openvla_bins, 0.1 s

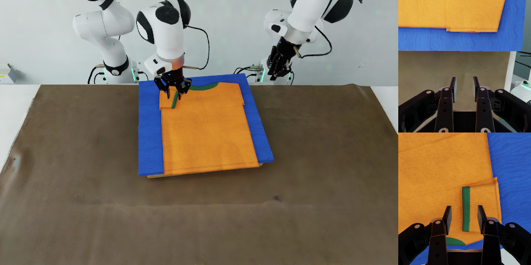R -97 -144 1011, -2 57 82, -99 -14 8, 41. L 283 -222 991, -18 57 80, -14 -82 56, 29. Camera 884, 2 -57 -82

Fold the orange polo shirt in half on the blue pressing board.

128 130 132 128 128 128 122 128 128 128 128 128 128 82
